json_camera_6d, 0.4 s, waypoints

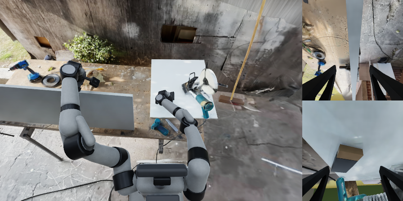R 171 30 1287, 47 50 73, 7 -84 54, 89. L -394 -67 871, -35 51 79, -6 83 -56, 59. Camera 1149, 0 -57 -82
{"right": {"position": [0.171, 0.030, 1.287], "rotation": [-0.882, 0.199, 0.428, 0.072, -0.840, 0.538], "gripper": 0.089}, "left": {"position": [-0.394, -0.067, 0.871], "rotation": [0.935, 0.246, 0.254, -0.065, 0.826, -0.561], "gripper": 0.059}}

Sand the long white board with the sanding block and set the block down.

{"right": {"position": [0.172, 0.033, 1.290], "rotation": [-0.881, 0.202, 0.428, 0.074, -0.834, 0.546], "gripper": 0.089}, "left": {"position": [-0.393, -0.065, 0.869], "rotation": [0.935, 0.245, 0.258, -0.059, 0.821, -0.568], "gripper": 0.060}}
